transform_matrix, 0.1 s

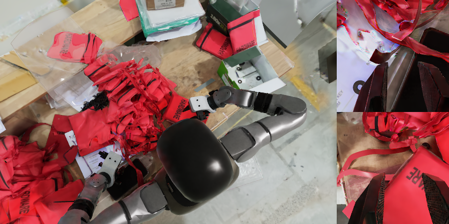R 174 -101 114, 20 76 -62, 97 -26 0, 34. L 154 202 57, 25 -42 -87, -85 -53 1, 28. Camera 24 53 876, 25 -13 -96, -52 -86 -2
right matrix: 0.163 0.967 0.198 0.174 0.603 -0.256 0.756 -0.101 0.781 -0.003 -0.624 0.114; gripper: 0.034
left matrix: 0.463 -0.850 0.250 0.154 -0.738 -0.526 -0.422 0.202 0.490 0.011 -0.872 0.057; gripper: 0.028

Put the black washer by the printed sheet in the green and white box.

right matrix: 0.161 0.967 0.198 0.174 0.603 -0.256 0.755 -0.101 0.781 -0.002 -0.625 0.114
left matrix: 0.450 -0.858 0.247 0.159 -0.743 -0.513 -0.431 0.216 0.496 0.011 -0.868 0.046
